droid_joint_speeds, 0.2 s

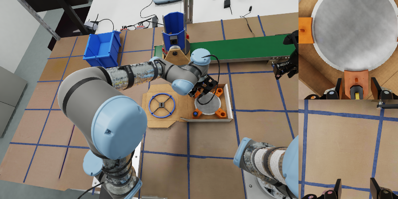R joints 65 -99 121 -112 -88 -31, 417 -416 178, 0 0 -100, 12 -99 0, 47. L joints -124 -116 -106 -48 91 100, 410 -53 41, -3 -1 -100, -73 69 1, 47. Camera -2 2 859, 40 24 -89, 9 -97 -22

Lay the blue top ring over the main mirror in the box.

[0.00, 0.00, 0.00, 0.00, 0.00, 0.00, 0.47, 0.00, 0.09, 0.05, -0.14, 0.00, 0.00, 0.46]
